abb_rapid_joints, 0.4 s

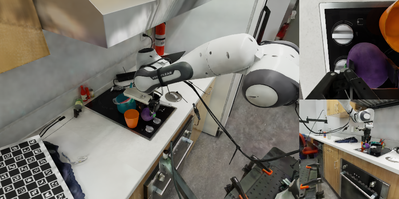R joints 29 41 -18 -83 14 121 80, 691 186 73, -2 0 -100, 95 31 -2, 53. Camera 106 634 722, 62 -50 -61, -62 -78 1
MoveAbsJ [28.8,41.2,-18.0,-83.3,13.8,121.1,79.7], vmax, fine, tool0;
g_MoveTo 53.0;

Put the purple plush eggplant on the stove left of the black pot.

MoveAbsJ [28.7,43.5,-17.8,-82.5,14.5,123.6,79.7], vmax, fine, tool0;
g_MoveTo 14.5;
